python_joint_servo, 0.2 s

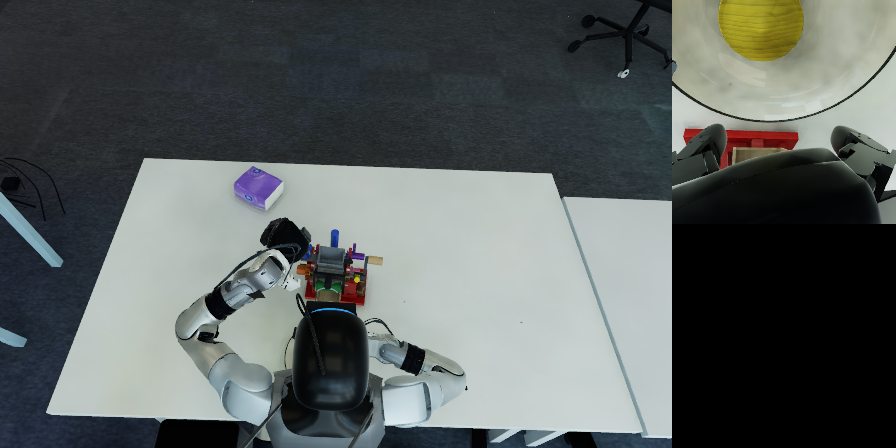R joints -32 -45 55 -37 -81 -9 10, 206 23 66, 48 17 -86, -15 98 11, 89, tips -20 29 129, -23 132 127, -50 43 60. L joints -63 58 -25 -27 51 -1 -55, 329 117 245, 46 38 -80, 65 -76 1, 54, tips 11 49 126, 12 113 133, 45 40 55. Camera -152 3 1053, 56 -1 -83, 2 -100 3
right.servo_j([-0.553, -0.787, 0.960, -0.640, -1.407, -0.150, 0.172])
right.gripper.move(0.089)
right.move_thumb(-0.020, 0.029, 0.129)
right.move_index(-0.023, 0.132, 0.127)
right.move_middle(-0.050, 0.043, 0.060)
left.servo_j([-1.100, 1.009, -0.437, -0.477, 0.886, -0.021, -0.968])
left.gripper.move(0.054)
left.move_thumb(0.011, 0.049, 0.126)
left.move_index(0.012, 0.113, 0.133)
left.move_middle(0.045, 0.040, 0.055)

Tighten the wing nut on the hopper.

right.servo_j([-0.533, -0.782, 0.982, -0.632, -1.436, -0.152, 0.148])
right.gripper.move(0.095)
right.move_thumb(-0.019, 0.030, 0.129)
right.move_index(-0.022, 0.131, 0.127)
left.servo_j([-1.206, 0.868, -0.549, -0.468, 0.997, 0.055, -1.091])
left.gripper.move(0.062)
left.move_thumb(0.011, 0.050, 0.126)
